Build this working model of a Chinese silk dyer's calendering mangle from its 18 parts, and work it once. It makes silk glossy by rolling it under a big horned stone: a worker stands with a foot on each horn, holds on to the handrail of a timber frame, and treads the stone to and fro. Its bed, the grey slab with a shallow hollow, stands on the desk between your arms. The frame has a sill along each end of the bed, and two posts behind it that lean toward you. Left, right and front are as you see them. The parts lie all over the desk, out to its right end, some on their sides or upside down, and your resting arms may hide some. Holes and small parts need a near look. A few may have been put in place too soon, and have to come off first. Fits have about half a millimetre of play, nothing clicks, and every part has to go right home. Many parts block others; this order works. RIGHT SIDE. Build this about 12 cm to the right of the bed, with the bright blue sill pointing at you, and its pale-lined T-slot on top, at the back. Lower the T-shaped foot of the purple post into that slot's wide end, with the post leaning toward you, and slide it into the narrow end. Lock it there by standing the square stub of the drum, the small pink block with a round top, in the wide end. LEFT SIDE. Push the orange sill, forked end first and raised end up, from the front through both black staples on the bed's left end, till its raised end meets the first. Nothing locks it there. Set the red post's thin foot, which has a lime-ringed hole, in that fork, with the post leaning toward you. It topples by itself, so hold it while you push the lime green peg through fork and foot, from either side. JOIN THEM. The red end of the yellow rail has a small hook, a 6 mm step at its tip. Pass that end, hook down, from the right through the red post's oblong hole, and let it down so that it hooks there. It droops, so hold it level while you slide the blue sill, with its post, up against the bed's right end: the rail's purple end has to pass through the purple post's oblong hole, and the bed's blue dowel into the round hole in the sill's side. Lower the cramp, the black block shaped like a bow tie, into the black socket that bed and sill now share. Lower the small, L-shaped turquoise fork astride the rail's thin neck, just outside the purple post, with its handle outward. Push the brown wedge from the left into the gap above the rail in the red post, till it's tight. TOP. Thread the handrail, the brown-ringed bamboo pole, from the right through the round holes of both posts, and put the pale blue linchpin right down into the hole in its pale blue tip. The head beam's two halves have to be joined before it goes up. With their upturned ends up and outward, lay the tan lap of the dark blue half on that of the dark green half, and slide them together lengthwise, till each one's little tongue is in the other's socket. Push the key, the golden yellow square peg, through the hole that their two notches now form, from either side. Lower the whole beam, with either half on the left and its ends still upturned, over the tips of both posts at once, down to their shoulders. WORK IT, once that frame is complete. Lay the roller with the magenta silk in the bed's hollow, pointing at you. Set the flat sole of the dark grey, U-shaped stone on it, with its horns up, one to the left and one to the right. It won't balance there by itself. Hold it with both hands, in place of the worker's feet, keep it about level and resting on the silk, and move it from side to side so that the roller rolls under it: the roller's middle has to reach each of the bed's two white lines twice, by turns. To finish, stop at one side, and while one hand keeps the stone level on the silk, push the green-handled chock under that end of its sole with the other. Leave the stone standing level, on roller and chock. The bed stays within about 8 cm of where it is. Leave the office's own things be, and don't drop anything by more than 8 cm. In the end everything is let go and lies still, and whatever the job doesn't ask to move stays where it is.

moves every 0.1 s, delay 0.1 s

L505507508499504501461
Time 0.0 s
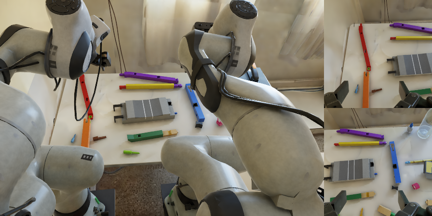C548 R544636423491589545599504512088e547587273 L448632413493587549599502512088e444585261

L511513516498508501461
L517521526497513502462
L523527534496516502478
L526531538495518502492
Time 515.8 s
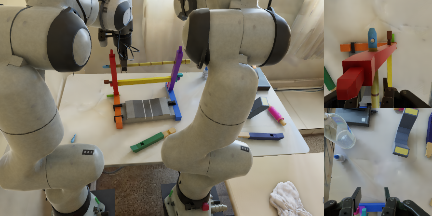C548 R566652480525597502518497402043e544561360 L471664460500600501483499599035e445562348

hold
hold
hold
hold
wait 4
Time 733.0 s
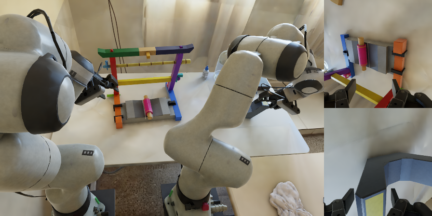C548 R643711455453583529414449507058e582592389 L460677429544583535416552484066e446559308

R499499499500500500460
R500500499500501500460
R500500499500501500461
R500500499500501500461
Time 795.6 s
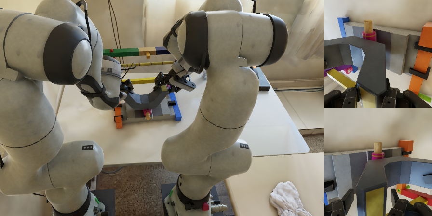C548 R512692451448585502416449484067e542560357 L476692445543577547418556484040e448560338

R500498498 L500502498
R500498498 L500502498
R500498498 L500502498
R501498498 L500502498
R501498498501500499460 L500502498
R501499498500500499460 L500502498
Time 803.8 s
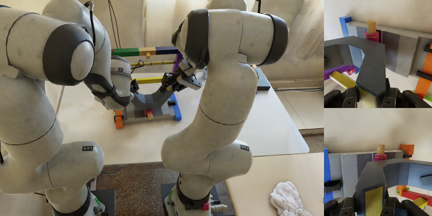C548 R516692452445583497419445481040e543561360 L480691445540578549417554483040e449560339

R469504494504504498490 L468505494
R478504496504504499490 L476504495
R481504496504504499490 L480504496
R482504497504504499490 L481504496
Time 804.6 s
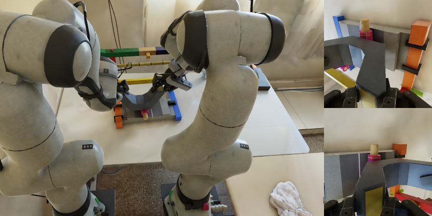C548 R506692450445584498418446481040e541561358 L471691444541577549417554484040e448559336

R483504496503503499490 L482504495
R486504497503503499490 L485504496
R489505497504503499490 L488504496
R491505497504504499490 L489504496
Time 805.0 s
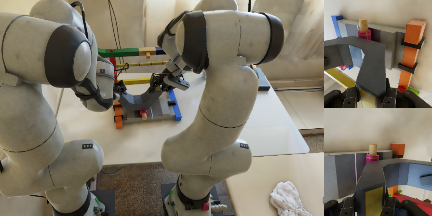C548 R504692449445584498418446481040e541561358 L468691443541577549418554484040e448559335

R491505498504504499490 L490504497
R491505498504504499490 L490504497
R492505498503503499490 L490504497
R492505498503503499490 L491503497
R492505498503503499490 L491503497
R498505499503503499490 L497504498
R504505500503503499490 L503504499
R517506503503503499490 L515504501
R529506505503503499490 L528505504
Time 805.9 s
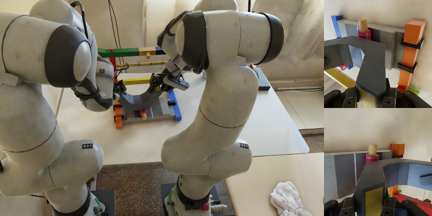C548 R504692449445584498418446481040e541561357 L468691443541577549418554484040e448559335

R540506507503503499490 L539505507
R546506509503503499490 L545504509
R545505509502503499490 L543504509
R538505508 L536503509
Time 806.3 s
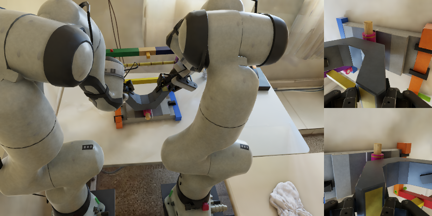C548 R514692451445583501418446481040e542561358 L478692444541577548417554484040e448560338

R531504507 L529503508
R520504505 L518503506
R516504505 L514503506
R514504505 L512503506
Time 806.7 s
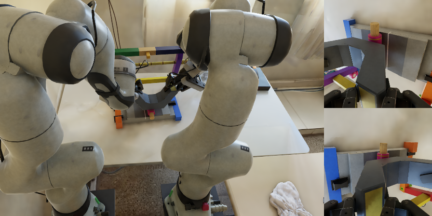C548 R522692452444583502418446481040e544561359 L487692446541578547417554484040e449560341

R514504505 L513503506
R515504505 L513503506
R515504505 L513503506
R514504505 L512503506
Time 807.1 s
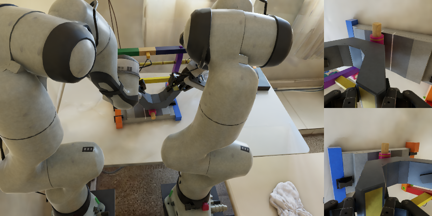C548 R526692453444583501418446481040e545561360 L490691446541578547417554484040e449561343

R513504505 L512503506
R511504504 L510503506
R509504504 L507503505
R506504503 L504503505
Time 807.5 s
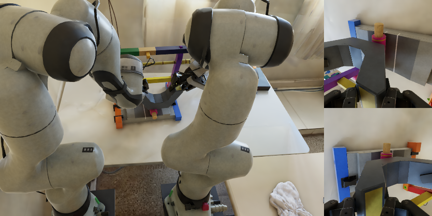C548 R528692454444583501418446481040e546562360 L493691447541578547417554484040e449561344

R504504503 L503503504
R503504503 L502503504
R503504503 L502503504
R503504503 L502503504
R503504503 L502503504
R503504503 L502503504
R502502502 L501503502
R501501501 L500502500
R501501501500501498540 L500502500
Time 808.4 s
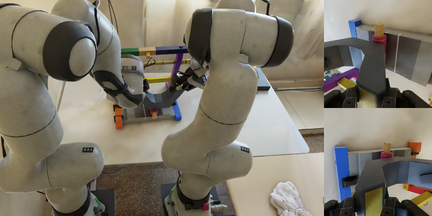C548 R529692454444583501418446481040e546562360 L493691447541578547417554484040e449561344

R501501501500501498540 L500502500
R501501501500501498540 L500502500
R500500501501501498532 L500502500
R499498502501501498520 L500502500
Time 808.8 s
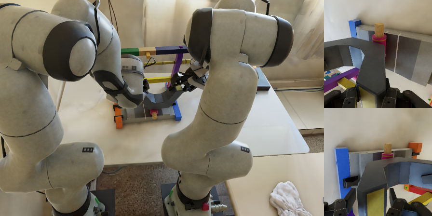C548 R529693453445583501418446481067e546562361 L493691447541578547417554484040e449561344

R499497501501501498508 L500502500
R498497500 L500502500
R497497500 L500502500
R496497499 L500502500
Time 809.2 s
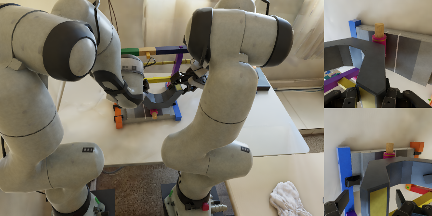C548 R530693454446584502417447481081e546562361 L493691447541578547417554484040e449561344

R496497498 L500502500
R497497498 L500502500
R499497498 L500502500
R500497497 L500502500
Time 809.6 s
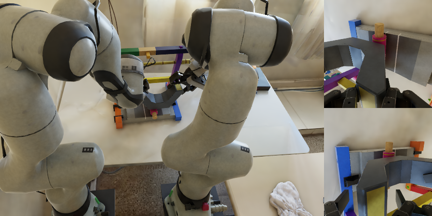C548 R529693454446584502417447481081e546562361 L493691447541578547417554484040e449561344

R500497497 L500502500
R500498497 L500502500
R500499496 L500502500
R500500497 L500502500
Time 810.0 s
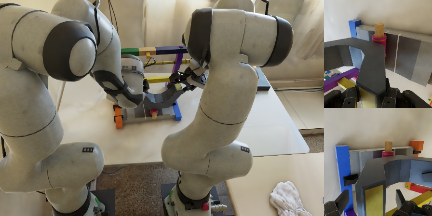C548 R529692455446584502417447481081e546562360 L493691447541578547417554484040e449561344

R500500498 L500502500
R501500499 L500502500
L500502500
L500502500
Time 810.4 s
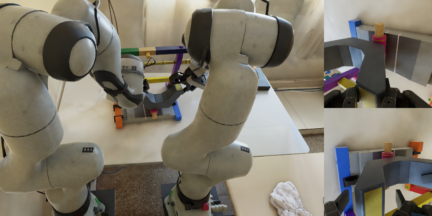C548 R529692454446584502417447481081e546561359 L493691447541578547417554484040e449561344

L500502500
R502498500 L500502500
R504495500 L500502500
R507490500500499502500 L500502500
R509485500 L500502500
R511482499499499503500 L500502500
R512480500499499503500 L500502500
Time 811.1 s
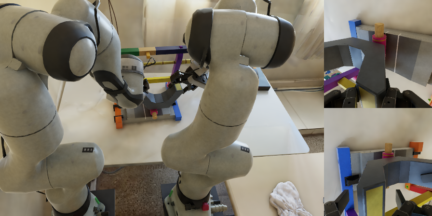C548 R530690453446584502417448481081e546561358 L493691447541578547417554484040e449561344

R512479501 L500502500
R512479502 L500502500
R512479502 L500502500
R512479501 L500502500
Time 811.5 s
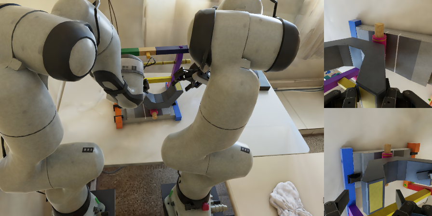C548 R534685453446584502417447481081e546560355 L493691447541578547417554484040e449561344

R519478494500496501500 L500502500
R525478488501492500500 L500502500
R527489477503486499460 L500502500
R526500470505481498460 L500502500
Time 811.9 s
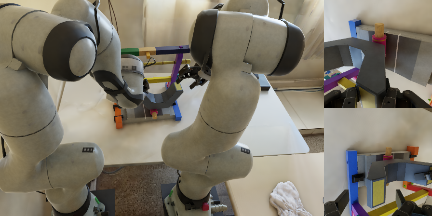C548 R539680451447585500417448478080e547560352 L493691447541578547417554484040e449561344

R518506474505483499460 L500502500
R515514469505482499464 L500502500
R514517465506479499480 L500502500
R513514470505482499489 L500502500
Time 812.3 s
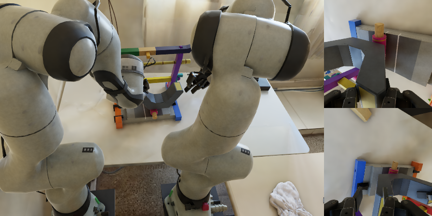C548 R545682443451587495420452463033e547559349 L493691447541578547417554484040e449561344

R515515469505481499500 L500502500
R517516468506480499500 L500502500
R515514473506482500500 L500502500
R517517471506482500500 L500502500
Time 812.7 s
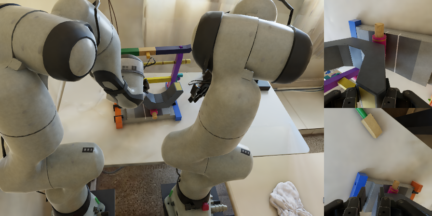C548 R549688433454588488428455447028e547559347 L493691447541578547417554484040e449561344

R519519469506481500500 L500502500
R518518471505482500500 L500502500
R519520470505482500500 L500502500
R521521469505481501500 L500502500
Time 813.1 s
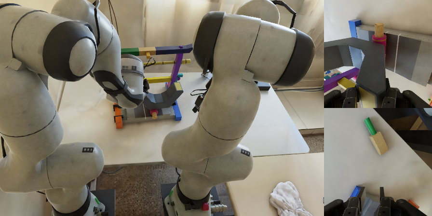C548 R554694424458589483437458435028e548559346 L493691447541578547417554484040e449561344

R521521470505481501500 L500502500
R522523469505481502500 L500502500
R523526469505482502500 L500502500
R523527471504482502500 L500502500
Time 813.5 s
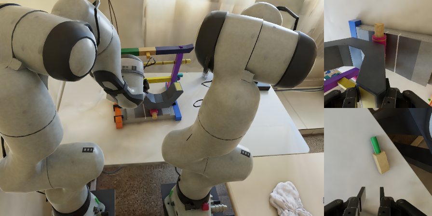C548 R560700414461590479450460423028e549559346 L493691447541578547417554484040e449561344

R519522478503486502500 L500502500
R517520482502488502500 L500502500
R516520485502489502500 L500502500
R516520487501489502500 L500502500
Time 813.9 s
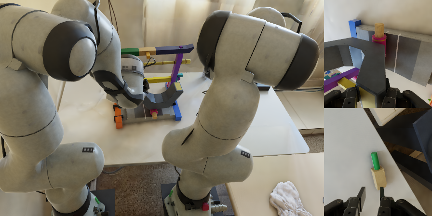C548 R564705406464590477460462416028e550559345 L493691447541578547417554484040e449561344

R515520488501490502500 L500502500
R514518490500492502500 L500502500
R512517491500493502500 L500502500
R512515492500493502500 L500502500
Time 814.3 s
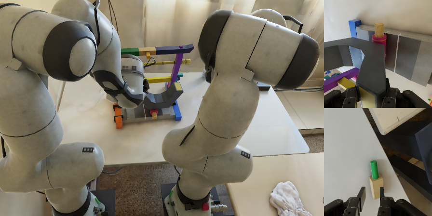C548 R566708402465590475466463413028e550559346 L493691447541578547417554484040e449561344

R511514493500494502500 L500502500
R511514493500494502500 L500502500
R512514493500494502500 L500502500
R511513495500495502500 L500502500
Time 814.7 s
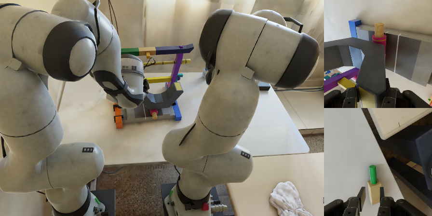C548 R568710400466590474470463412028e551559347 L493691447541578547417554484040e449561344

R509511497500496502500 L500502500
R508510499500497502500 L500502500
R507509499500497502500 L500502500
R507508499500497502500 L500502500
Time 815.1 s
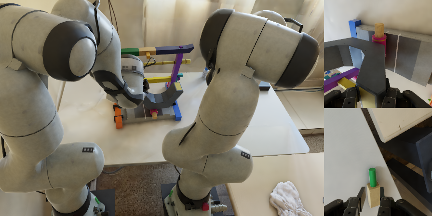C548 R568711400466590473472463411028e551559348 L493691447541578547417554484040e449561344

R507508499500497502500 L500502500
R507507500 L500502500
R505506502 L500502500
R503503503 L500502500
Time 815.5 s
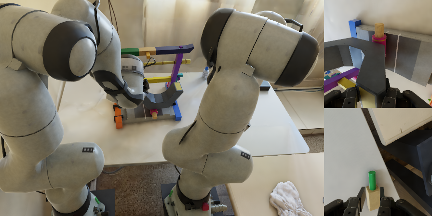C548 R570713398466590473474463411028e552560350 L493691447541578547417554484040e449561344

R501500504 L500502500
R499499503 L500502500
R498498502 L500502500
R497497501 L500502500
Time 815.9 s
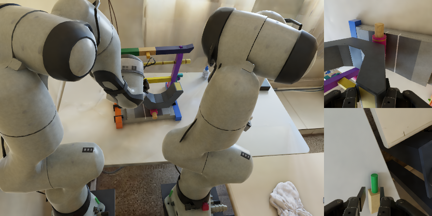C548 R571714399466590472475463411028e553560352 L493691447541578547417554484040e449561344

R496498500 L500502500
R496498500 L500502500
R496498500 L500502500
R496498500 L500502500
R496498500 L500502500
R496498500 L500502500
R497498500 L500502500
R497498501 L500502500
R497498501 L500502500
R498498501 L500502500
R498498501 L500502500
R499498500 L500502500
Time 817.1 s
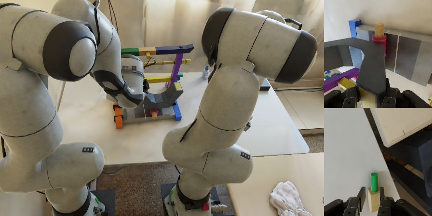C548 R571713399465590472475462411028e553560352 L493691447541578547417554484040e449561344

R499498500 L500502500
R495508497 L500502500
R492516495 L500502500
R491522493 L500502500
R494522493 L500502500
R496524493 L500502500
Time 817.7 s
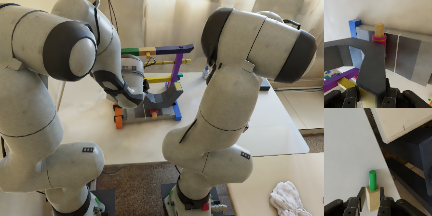C548 R568715398464589473475463411028e553560353 L493691447541578547417554484040e449561344

R498524495 L500502500
R499524495 L500502500
R500524496 L500502500
R501523496 L500502500
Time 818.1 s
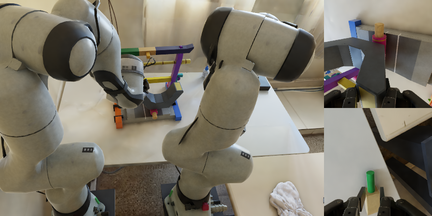C548 R566718397464590474474463411028e553560354 L493691447541578547417554484040e449561344

R502522497 L500502500
R502522497 L500502500
R501521497 L500502500
R502519497 L500502500
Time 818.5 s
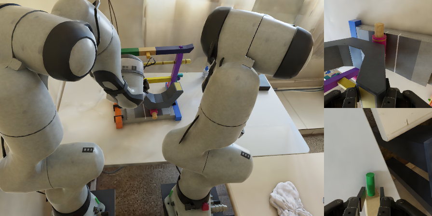C548 R565721396464589474474463411028e553561356 L493691447541578547417554484040e449561344

R503517497 L500502500
R503515498 L500502500
R504513498 L500502500
R504513498 L500502500
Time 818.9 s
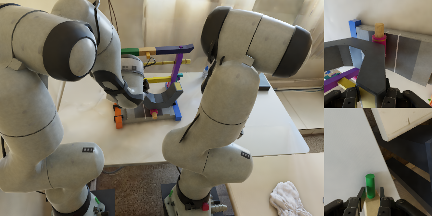C548 R564722396464589473474463411028e554562358 L493691447541578547417554484040e449561344

R504513498 L500502500
R503512498 L500502500
R502509499 L500502500
R501505500 L500502500
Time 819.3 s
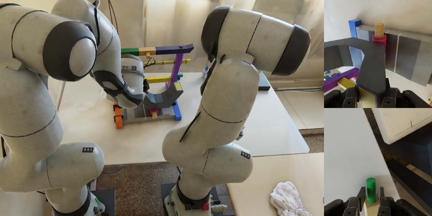C548 R565724395465590473474463411028e554562360 L493691447541578547417554484040e449561344

R501501502 L500502500
R501498504 L500502500
R501497504 L500502500
R500497502 L500502500
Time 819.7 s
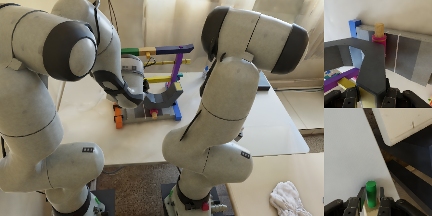C548 R565726395466590472475463411028e555563362 L493691447541578547417554484040e449561344

R499497500 L500502500
R499498499 L500502500
R499498499 L500502500
R499498499 L500502500
R499498499 L500502500
R499498499 L500502500
R499498499 L500502500
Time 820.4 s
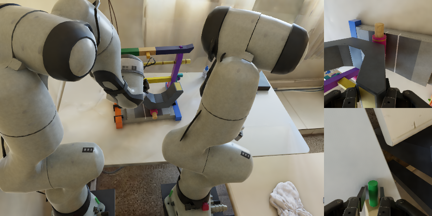C548 R566726396466590473475463411028e555563362 L493691447541578547417554484040e449561344

R499498500 L500502500
R500498500 L500502500
R500498500 L500502500
L500502500
L500502500
R500498500500501500473 L500502500
R500498500500501500473 L500502500
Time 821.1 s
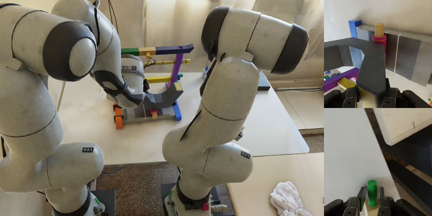C548 R565726396465590472475463411027e555563362 L493691447541578547417554484040e449561344

R500498500501501500474 L500502500
R500498500501501500484 L500502500
R500498500500501500484 L500502500
R501499500500500500484 L500502500
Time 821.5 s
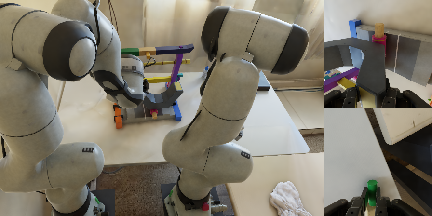C548 R565725396465590473474463411017e555563362 L493691447541578547417554484040e449561344

L500502500
L500502500
L500502500
L500502500
L500502500
L500502500
L500502500
L500502500
L500502500
L500502500
L500502500
L500502500
R500497499 L500502500
R500493499 L500502500
R498480501500502499490 L500502500
R495467503501504499490 L500502500
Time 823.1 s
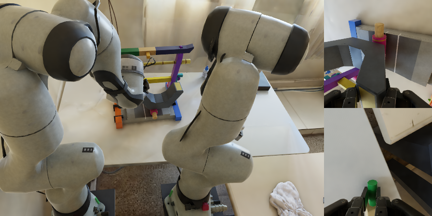C548 R565724396464589473474462411017e554562360 L493691447541578547417554484040e449561344

R485467510501512498490 L500502500
R475472515501519497490 L500502500
R465481517500524497490 L500503500
R456488519500527498490 L500503500
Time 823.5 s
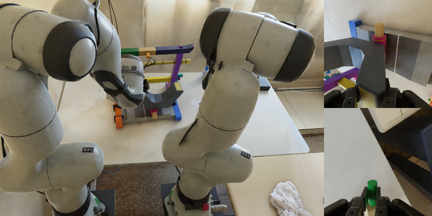C548 R562716400461590478463463414017e552560352 L493691447541578547417554484040e449561344

R453492520499528499490 L500503500
R455495522499528499490 L500504500500499499490
R457496523499528499490 L500504500
R459495523499529499490 L500504500
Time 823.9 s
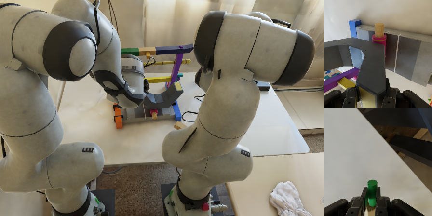C548 R549712406455589489442462428017e548559346 L493691447541578548417554484040e449561344

R460495523498529500490 L500503500500500498490
R462495521498527501490 L500503500
R472496514498520501490 L501503500
R476498512498518501490 L501503500
